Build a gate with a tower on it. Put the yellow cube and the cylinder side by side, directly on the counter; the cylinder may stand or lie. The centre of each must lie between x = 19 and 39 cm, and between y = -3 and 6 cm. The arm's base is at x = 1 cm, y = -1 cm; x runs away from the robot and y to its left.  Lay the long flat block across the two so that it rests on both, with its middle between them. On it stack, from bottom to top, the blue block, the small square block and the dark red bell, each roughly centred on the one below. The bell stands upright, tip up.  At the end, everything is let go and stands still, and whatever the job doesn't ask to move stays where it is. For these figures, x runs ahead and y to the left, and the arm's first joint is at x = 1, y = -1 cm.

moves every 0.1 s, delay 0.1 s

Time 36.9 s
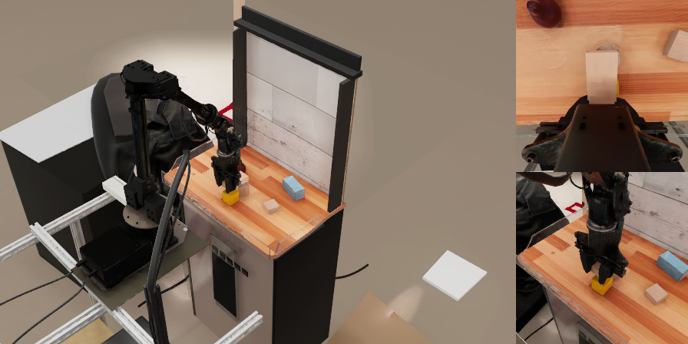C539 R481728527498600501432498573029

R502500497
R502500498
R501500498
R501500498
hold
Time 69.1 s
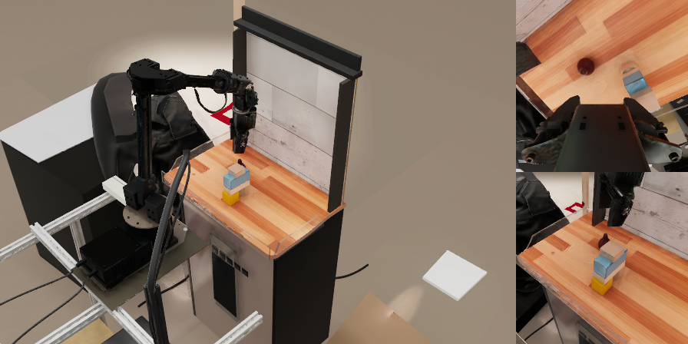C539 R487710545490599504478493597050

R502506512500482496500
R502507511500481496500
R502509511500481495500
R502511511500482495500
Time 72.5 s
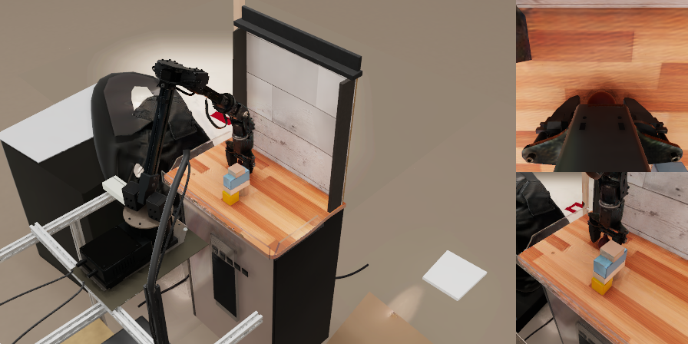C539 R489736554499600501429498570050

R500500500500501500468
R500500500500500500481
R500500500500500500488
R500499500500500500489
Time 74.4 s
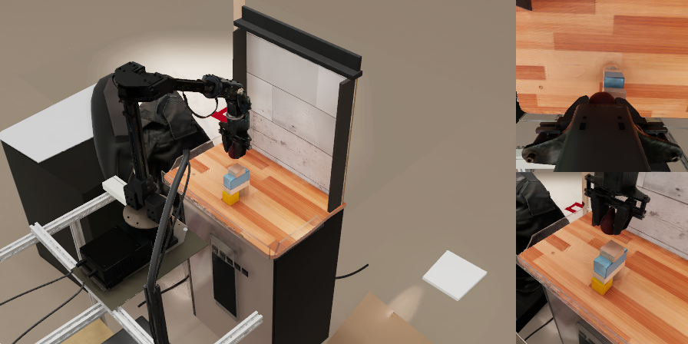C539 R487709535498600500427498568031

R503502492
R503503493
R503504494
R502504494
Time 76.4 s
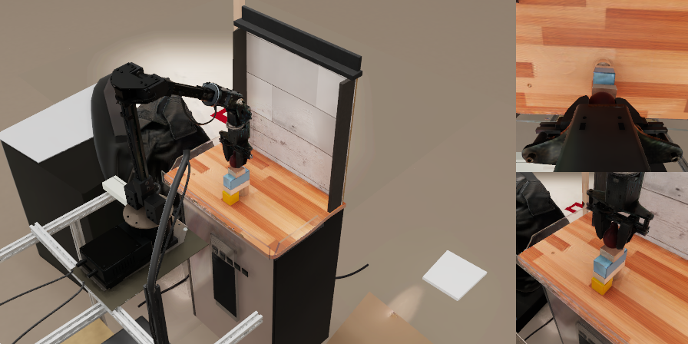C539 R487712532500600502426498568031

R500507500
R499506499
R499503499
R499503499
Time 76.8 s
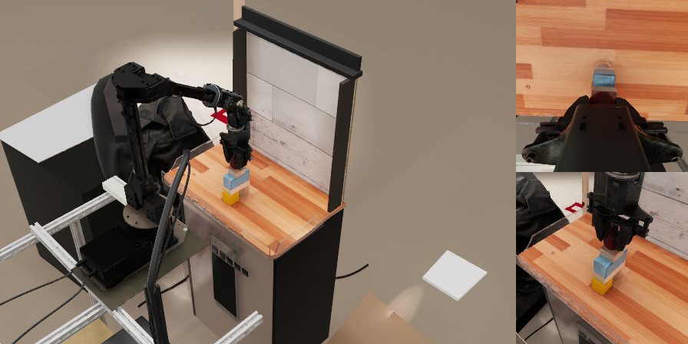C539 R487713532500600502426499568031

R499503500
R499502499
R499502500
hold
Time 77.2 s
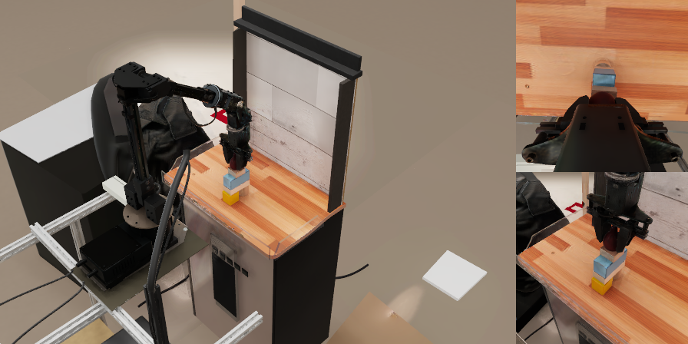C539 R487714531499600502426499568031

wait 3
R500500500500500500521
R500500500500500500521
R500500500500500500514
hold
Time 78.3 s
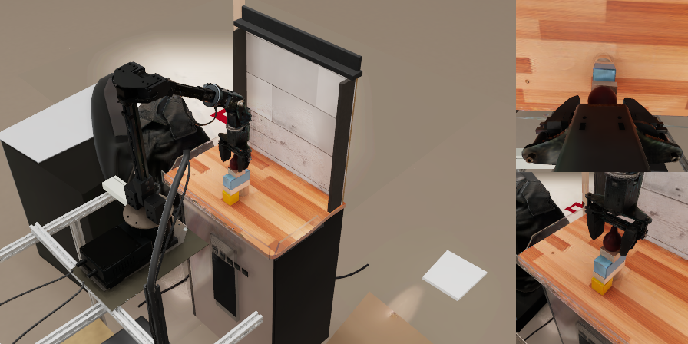C539 R486711531497600499426498568050

R493465494
R485471487500500499500
R485478487
R487484491
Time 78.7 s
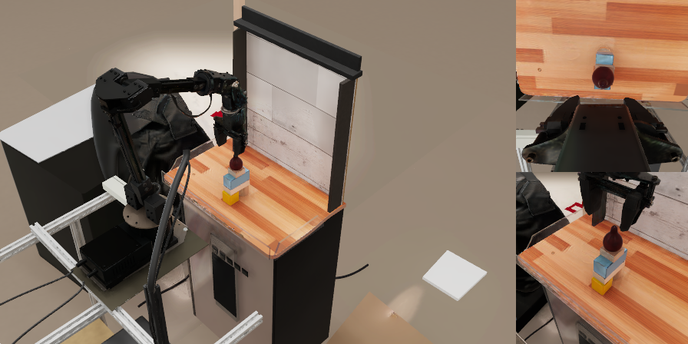C539 R484699528498600501426498567050

R492492494
R496496497
R497498499
R497498499
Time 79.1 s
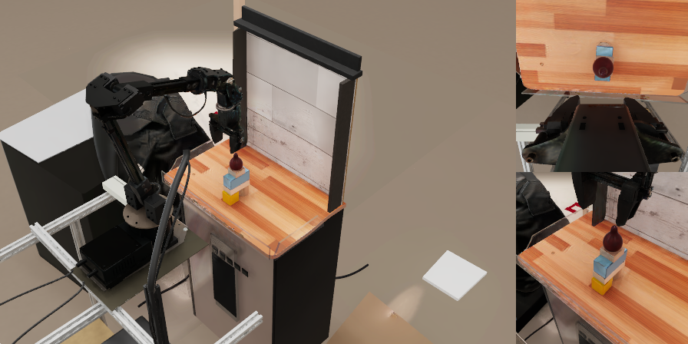C539 R483696526499600502426498567050

R497498499
R498499500
hold
hold
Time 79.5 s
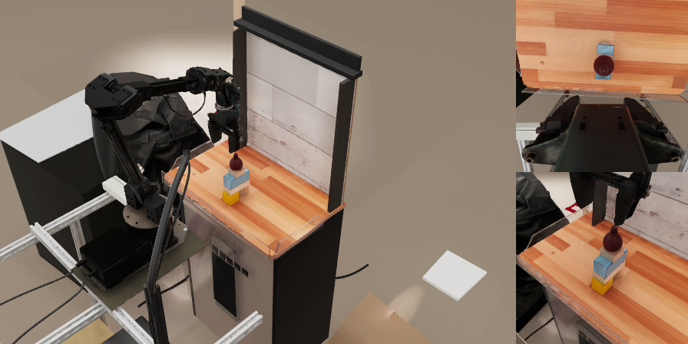C539 R482696526499600501426499567050

hold
hold
hold
hold
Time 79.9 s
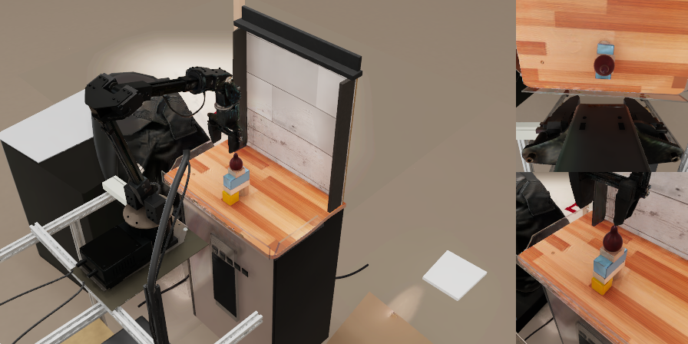C539 R482696526499600501426499567050

hold
hold
hold
hold
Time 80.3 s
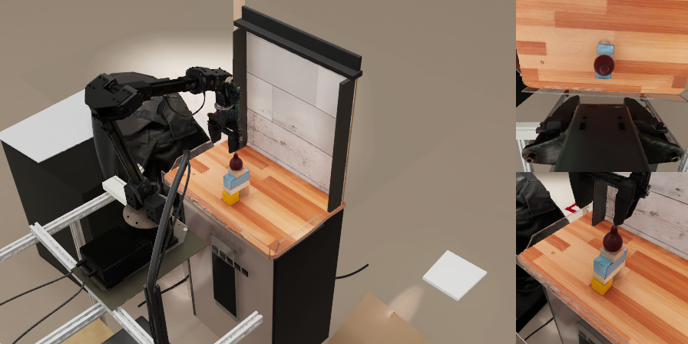C539 R482696526499600501426499567050

hold
hold
hold
hold
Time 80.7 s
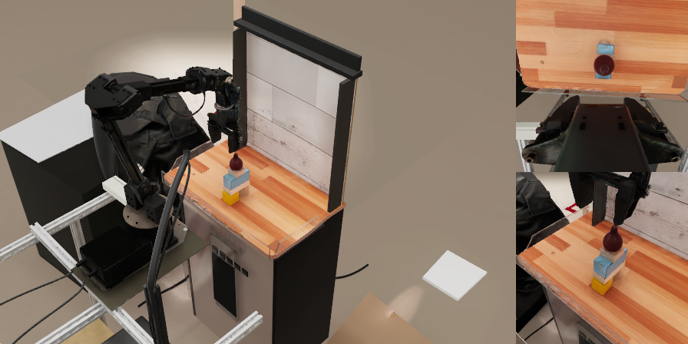C539 R482696526499600501426499567050

done
